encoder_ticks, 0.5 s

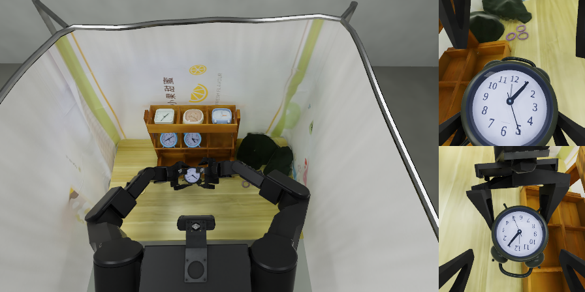R joints -51 25 75 -76 -29 36 19, 456 13 198, 17 71 -68, 96 2 26, 97. L joints 37 -27 -53 65 6 -47 4, 474 70 147, 23 -80 -56, -96 -9 -26, 85. Camera -85 -39 1355, 52 -3 -85, -2 -100 3
1468,2335,2897,1181,1718,2454,2265,97,2474,1741,1450,2785,2119,1510,2092,85

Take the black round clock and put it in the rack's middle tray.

1463,2324,2903,1198,1723,2452,2261,98,2474,1741,1450,2784,2119,1510,2093,44
